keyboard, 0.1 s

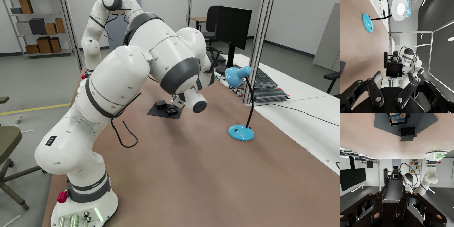R 29 442 1095, -29 1 96, -96 3 -29, 53. L 17 439 1138, 30 0 -95, -1 -100 0, 88. Camera 694, 0 53 85, 100 0 0

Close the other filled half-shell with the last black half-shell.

R> a3 f9 w1 k3 q1 l7 x40 L> a7 r1 w24
